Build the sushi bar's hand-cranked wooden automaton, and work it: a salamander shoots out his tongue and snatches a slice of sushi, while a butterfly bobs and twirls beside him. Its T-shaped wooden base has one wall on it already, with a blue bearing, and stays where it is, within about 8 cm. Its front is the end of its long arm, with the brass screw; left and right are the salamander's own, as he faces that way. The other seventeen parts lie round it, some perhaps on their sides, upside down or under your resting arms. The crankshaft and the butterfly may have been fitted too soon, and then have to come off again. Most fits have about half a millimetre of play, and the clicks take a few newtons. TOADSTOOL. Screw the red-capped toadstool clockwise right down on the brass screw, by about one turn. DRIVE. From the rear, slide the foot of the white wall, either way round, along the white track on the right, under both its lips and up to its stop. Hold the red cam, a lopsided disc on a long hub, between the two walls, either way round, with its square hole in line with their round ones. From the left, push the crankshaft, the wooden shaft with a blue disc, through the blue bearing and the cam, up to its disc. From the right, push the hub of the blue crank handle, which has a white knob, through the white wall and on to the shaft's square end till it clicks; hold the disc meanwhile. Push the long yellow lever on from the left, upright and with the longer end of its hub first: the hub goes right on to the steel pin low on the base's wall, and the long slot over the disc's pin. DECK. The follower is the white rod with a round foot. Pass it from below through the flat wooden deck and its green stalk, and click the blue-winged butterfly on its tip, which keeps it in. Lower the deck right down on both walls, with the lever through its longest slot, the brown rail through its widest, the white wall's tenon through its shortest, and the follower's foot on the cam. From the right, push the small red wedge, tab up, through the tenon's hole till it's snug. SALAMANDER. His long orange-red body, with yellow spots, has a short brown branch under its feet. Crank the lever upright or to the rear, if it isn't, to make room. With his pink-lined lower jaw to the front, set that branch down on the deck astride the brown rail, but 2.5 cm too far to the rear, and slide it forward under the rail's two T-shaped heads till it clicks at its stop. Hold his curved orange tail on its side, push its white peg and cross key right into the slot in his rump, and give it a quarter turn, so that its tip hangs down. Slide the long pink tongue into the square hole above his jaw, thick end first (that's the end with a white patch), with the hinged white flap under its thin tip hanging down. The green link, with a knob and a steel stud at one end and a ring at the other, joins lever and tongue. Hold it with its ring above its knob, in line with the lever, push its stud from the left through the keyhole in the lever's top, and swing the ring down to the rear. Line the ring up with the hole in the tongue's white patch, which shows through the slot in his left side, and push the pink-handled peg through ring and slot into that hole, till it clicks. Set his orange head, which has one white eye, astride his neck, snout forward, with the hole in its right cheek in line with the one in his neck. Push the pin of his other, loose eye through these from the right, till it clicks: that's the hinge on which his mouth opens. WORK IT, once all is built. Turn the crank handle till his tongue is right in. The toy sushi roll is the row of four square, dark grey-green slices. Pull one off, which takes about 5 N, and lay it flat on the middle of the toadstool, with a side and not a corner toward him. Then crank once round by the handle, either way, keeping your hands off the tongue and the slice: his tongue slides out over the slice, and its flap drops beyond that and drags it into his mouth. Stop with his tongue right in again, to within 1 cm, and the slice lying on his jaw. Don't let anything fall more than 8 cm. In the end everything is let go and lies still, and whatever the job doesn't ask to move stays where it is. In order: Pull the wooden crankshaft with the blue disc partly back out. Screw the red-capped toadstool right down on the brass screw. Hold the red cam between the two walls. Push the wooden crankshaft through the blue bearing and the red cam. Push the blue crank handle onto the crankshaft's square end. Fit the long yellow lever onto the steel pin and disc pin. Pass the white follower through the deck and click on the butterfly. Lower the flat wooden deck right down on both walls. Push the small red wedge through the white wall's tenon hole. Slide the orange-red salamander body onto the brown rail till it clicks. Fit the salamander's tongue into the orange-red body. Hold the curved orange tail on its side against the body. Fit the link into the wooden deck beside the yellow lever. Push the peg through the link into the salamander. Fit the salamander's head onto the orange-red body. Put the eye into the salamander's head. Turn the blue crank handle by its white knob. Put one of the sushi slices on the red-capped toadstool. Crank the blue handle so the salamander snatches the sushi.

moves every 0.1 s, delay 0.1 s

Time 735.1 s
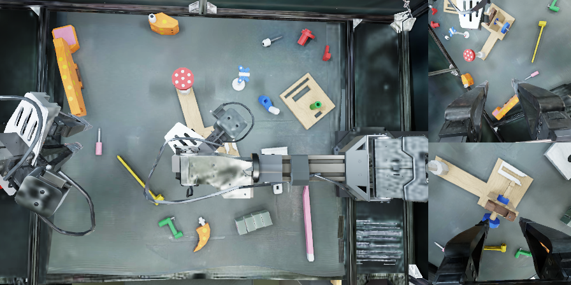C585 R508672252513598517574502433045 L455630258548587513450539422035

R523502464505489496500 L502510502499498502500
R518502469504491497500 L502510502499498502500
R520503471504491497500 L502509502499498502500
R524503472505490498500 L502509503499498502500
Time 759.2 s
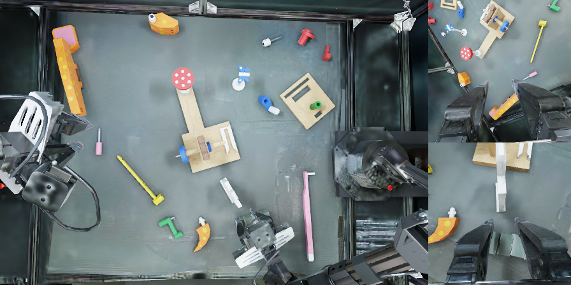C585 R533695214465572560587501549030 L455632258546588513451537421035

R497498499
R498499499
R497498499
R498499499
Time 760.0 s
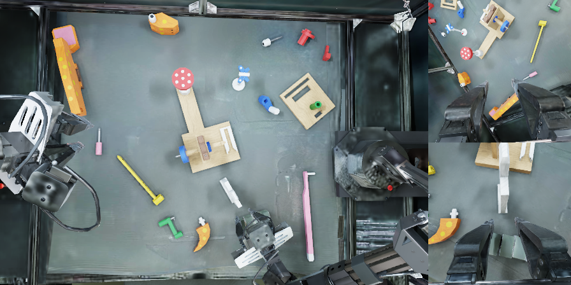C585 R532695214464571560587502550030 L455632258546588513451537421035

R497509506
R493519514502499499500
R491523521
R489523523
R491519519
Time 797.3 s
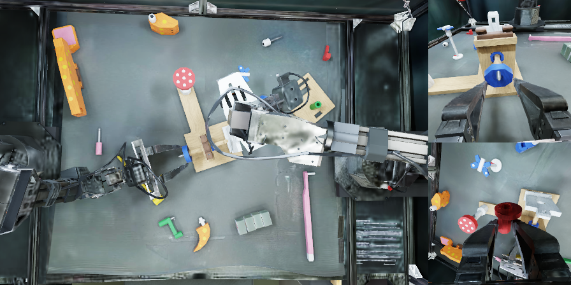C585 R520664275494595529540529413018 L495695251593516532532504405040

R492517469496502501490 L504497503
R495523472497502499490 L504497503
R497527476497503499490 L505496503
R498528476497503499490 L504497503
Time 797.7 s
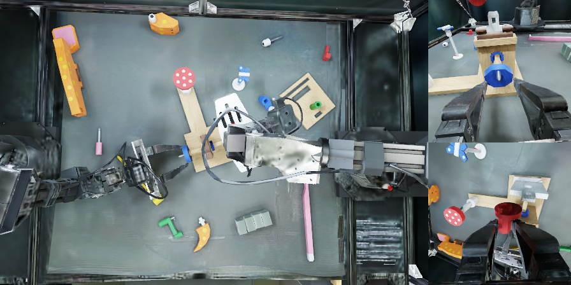C585 R518668266491596526534528410018 L495695251593516532532504405040

R498525478497502499490 L505496503
R499522482497501498490 L505496503
R501522489498501498490 L504497503
R502522493 L505496503
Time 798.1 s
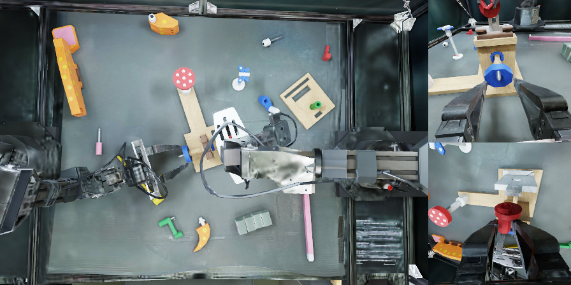C585 R516672261490596524532526409018 L495695251593516532532504405040

R503522496499500497490 L504497503
R503521496499499497490 L504497503
R503520496499499497490 L504497504
R503520496499500497490 L504497503
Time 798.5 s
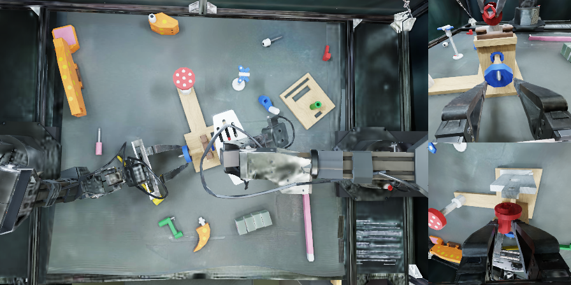C585 R516676260489597524532526409018 L495695251593516532532504405040

R504519496499500496490 L504497503
R504515497500500496490 L504497503
R504513496500500497490 L505496502499500498472
R504512497500500497490 L503496501499500498492
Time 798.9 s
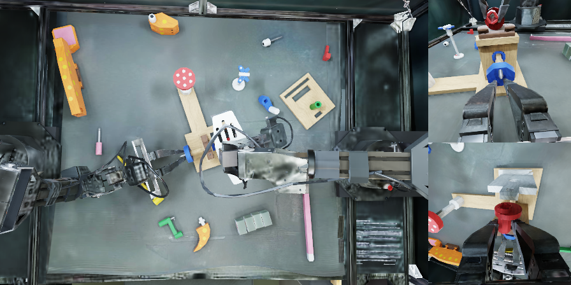C585 R516677260490597524531526409018 L495695252593516532532504405000

R504512496499499497490 L502497501
R503511496499499497490 L502497500
R502508497
R502505498
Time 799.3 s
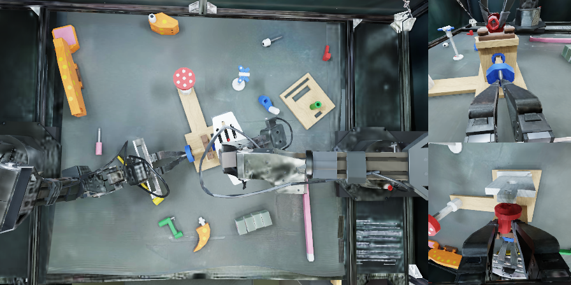C585 R517680260491597523532525409018 L496695252593515532532503405000

R502504498
R501502499
hold
hold
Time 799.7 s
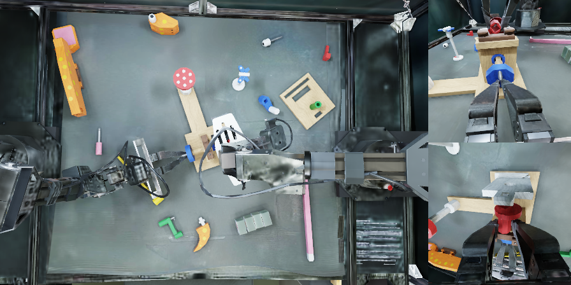C585 R517680259492597523532524409018 L496695252593515532532502405000

hold
L499501501501500501540
L499500501500500500540
L499500500500500500540
L499500500501500500533
L499501501501499501519
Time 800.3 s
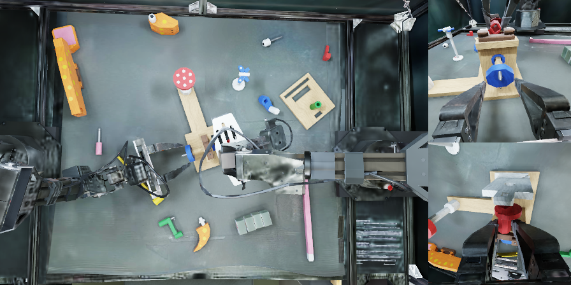C585 R517680259492597523532524409018 L496694252594515532532502405055

L499501500500500501508
hold
hold
hold
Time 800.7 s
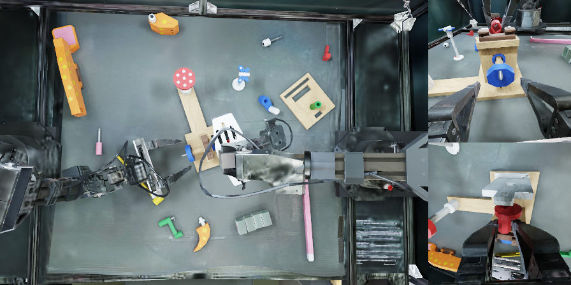C585 R517680259492597523532524409018 L496695252593515533533503405062

L502499500499500500500
L503499501
L505498501498500499500
L506497502497499498500
L507497501497499498500
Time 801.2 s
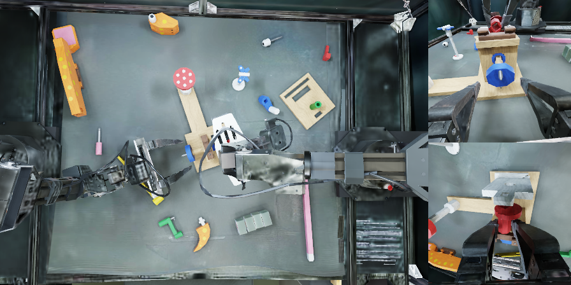C585 R517680259492597523533524409018 L497695252593516532533502405062

L508497501497499498500
L506497501498499498460
L504497501498500499460
L502499501499500499460
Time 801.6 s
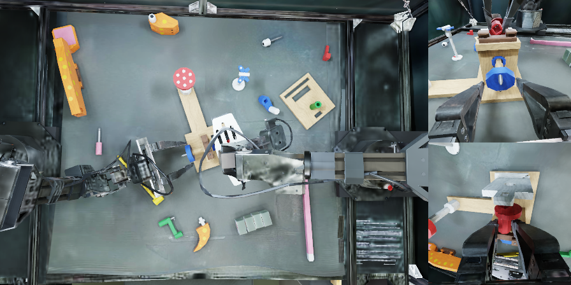C585 R517680259492597523533524409018 L498695252593516532533500406043

L502499501499500499460
L502500501499500499460
L502499501499499499460
hold
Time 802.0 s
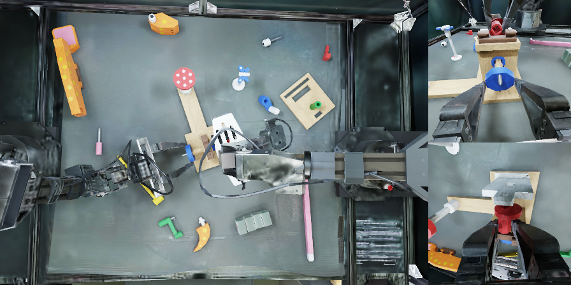C585 R517680259492597523533524409018 L498695252593516532533499406043

L502499500
hold
hold
hold
hold
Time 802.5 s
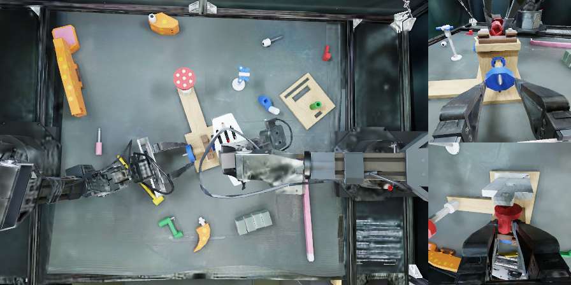C585 R517680259492597523533524409018 L499695252593516533533499406043

hold
hold
L496498499497501502490
L493497497494502505490
L490497497490502505490
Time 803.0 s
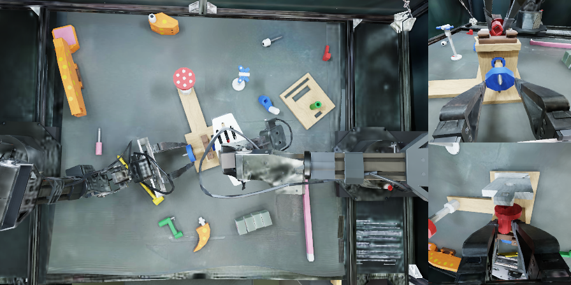C585 R517680259492597523533524409018 L499694252593518532533496406043

L487498496489502504490
L486498496488502502490
L486499495487502501490
L486500496488502500490
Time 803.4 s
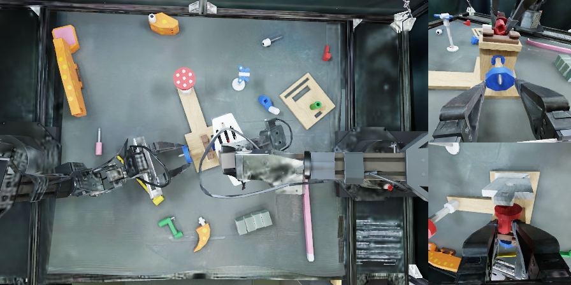C585 R517680259492597523532524409018 L496693251593523528533481408043

L485501495489502500490
L484502496490502499490
L485502496490502499490
L488502497494501500490
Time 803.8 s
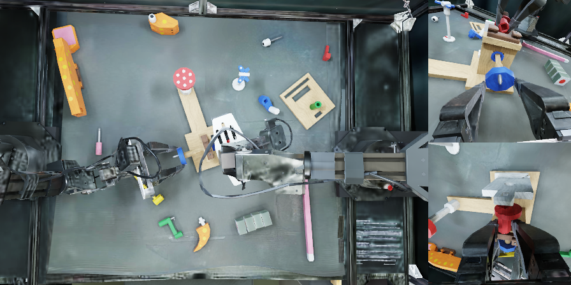C585 R517680259492597523532524409018 L492693249594524524531466411043

L489502498495501500490
L488502497494501499490
L489502496495502499490
L488502496495502499490
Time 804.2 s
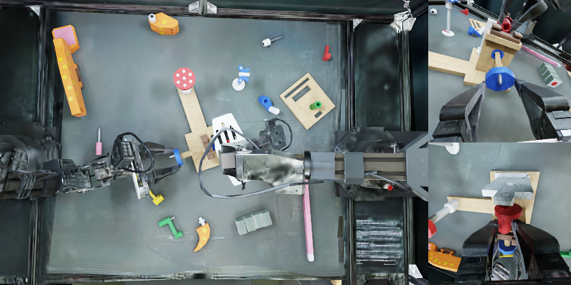C585 R517680259492597523532524409018 L490692249595523523531458414043

L487503496494502500490
L489504497495502500490
L492503498
L494504498
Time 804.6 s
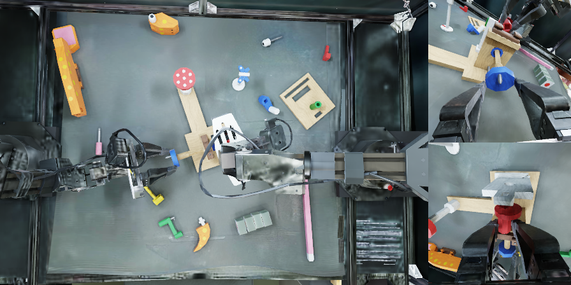C585 R517680259492597523532524409018 L488692248595522521529451418043

L494504498501501502490
L494504498501501502490
L494505498502501503490
L496503498
L497503499
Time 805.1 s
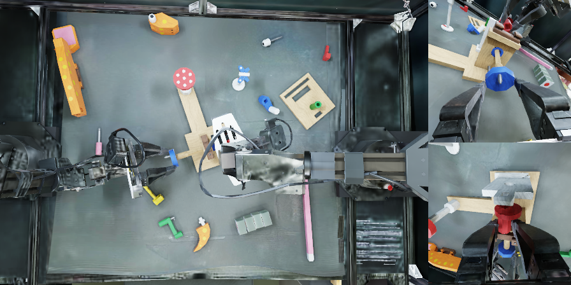C585 R517680259492597523532524409018 L488692248595522521529452417043

L497502498
L498502499
L499502499
L499502499
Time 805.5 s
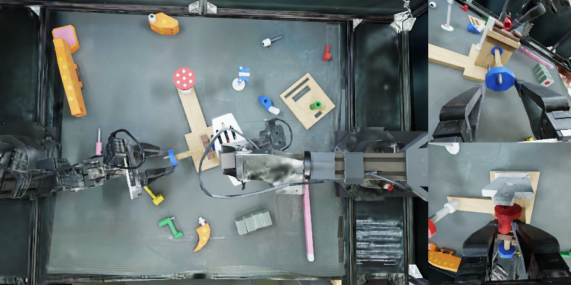C585 R517680259492597523532524409018 L487692248595522521529453417043

L499502499
L499502499
L499502500
hold
R501504501
R502508501
R503511501
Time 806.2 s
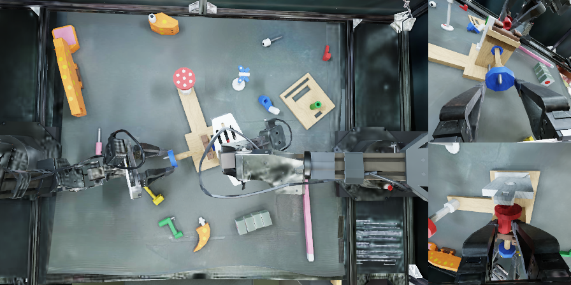C585 R517681259491597523533525409018 L487692248595523521529453417043

R505514501
R505515501
R505516501
R505516501
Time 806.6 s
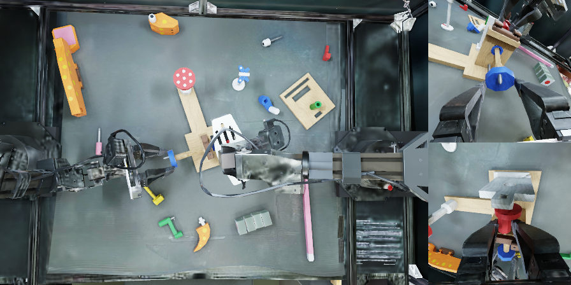C585 R517684259491597523533525409018 L487692248595523521529453417043

R505516501
R504515501
R504515501
R505512501
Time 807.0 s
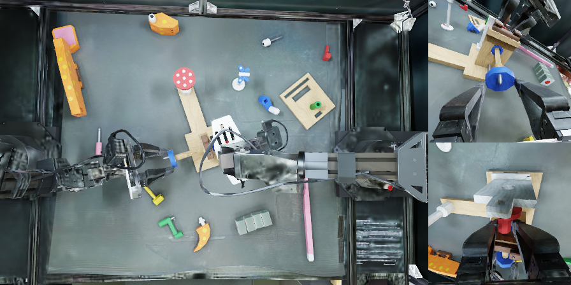C585 R517688259491597523533525409018 L487692248595523521529453417043

R505511501
R505511501
R505511501
R505511501
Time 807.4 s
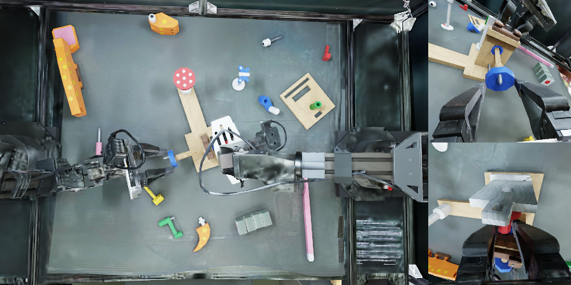C585 R517690259491597523533525409018 L487692248595523521529453417043

R505512501
R504511501
R505509501
R505506501
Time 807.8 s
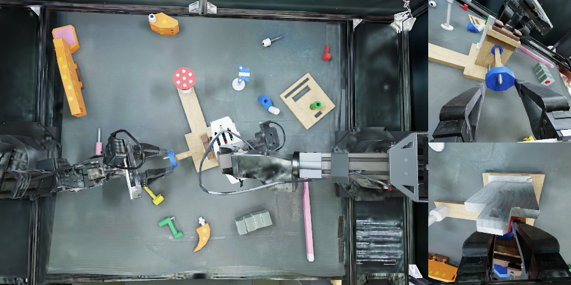C585 R517692259491597523533525409018 L487693248595523521529453417043

R506505501
R505505501
R503503500
R502501500
